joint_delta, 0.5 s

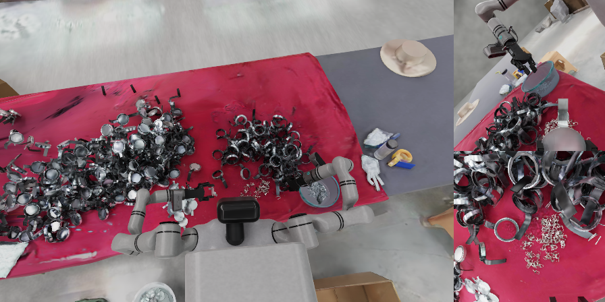R joints 12 65 -88 -80 -72 -95 219, 266 -272 197, 3 62 -78, -59 -62 -52, 30. L joints -2 -87 101 86 58 73 -41, 265 96 202, 16 -94 -31, -73 10 -68, 55. Camera -170 31 1421, 47 -2 -88, -6 -100 -1

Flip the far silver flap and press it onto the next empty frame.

R457587514469563527497499 L373395512319474586663485
